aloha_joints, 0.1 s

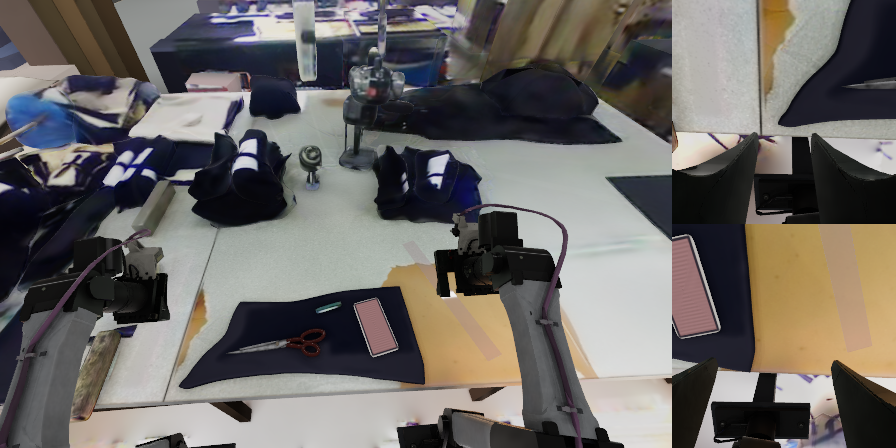R joints -11 76 89 -73 -5 -8, 271 -352 258, 50 0 -86, -2 -100 0, 87. L joints 10 78 87 -73 5 10, 268 352 241, 44 0 -90, -2 -100 -1, 39. Camera -48 -41 853, 68 -5 -73, -8 -100 -1
[0.180, 1.354, 1.518, -1.280, 0.079, 0.179, 0.45, -0.189, 1.332, 1.546, -1.267, -0.089, -0.148, 0.99]

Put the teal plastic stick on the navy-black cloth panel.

[0.187, 1.348, 1.547, -1.288, 0.078, 0.167, 0.46, -0.189, 1.332, 1.546, -1.267, -0.089, -0.148, 1.00]
